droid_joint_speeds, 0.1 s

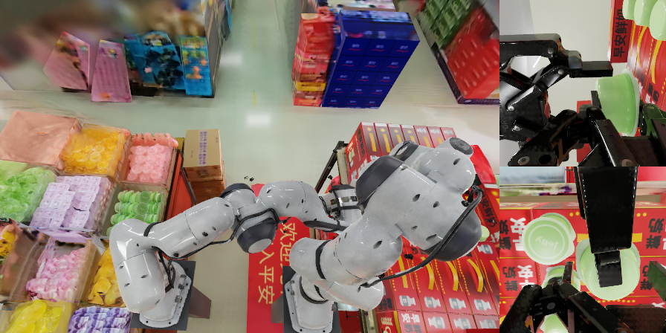R joints -27 3 -20 -137 0 140 40, 335 -634 335, 0 0 -100, 100 0 0, 78. L joints -61 72 -12 -51 -150 147 74, 330 -630 329, 15 -99 -1, 0 1 -100, 33. Camera -142 -35 1321, 51 1 -86, 4 -100 1

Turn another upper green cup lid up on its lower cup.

[0.00, -0.15, 0.00, 0.04, -0.06, -0.17, 0.03, 0.00, 0.08, 0.03, -0.14, 0.02, 0.06, -0.01, -0.64, 0.83]
